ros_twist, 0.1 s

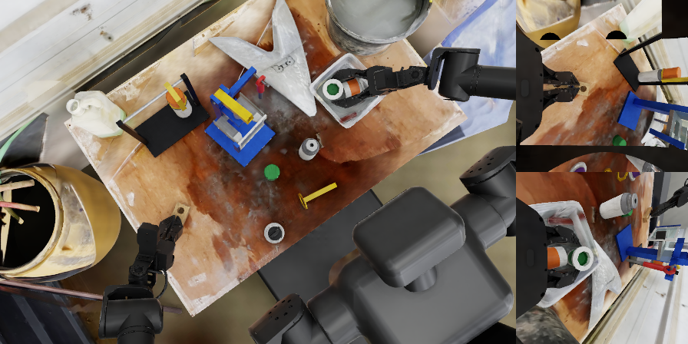R 419 -237 31, 43 63 -64, 89 -41 19, 54. L 365 371 48, 40 -41 -82, -71 -70 0, 5. Camera 226 175 1210, 10 -7 -99, -57 -82 0

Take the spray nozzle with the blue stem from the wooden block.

right_twist: {linear: {x: -0.044, y: -0.053, z: 0.059}, angular: {x: 0.00, y: 0.00, z: 0.00}}
right_gripper: {position: 0.055}
left_twist: {linear: {x: 0.000, y: 0.000, z: 0.000}, angular: {x: 0.00, y: 0.00, z: 0.00}}
left_gripper: {position: 0.000}
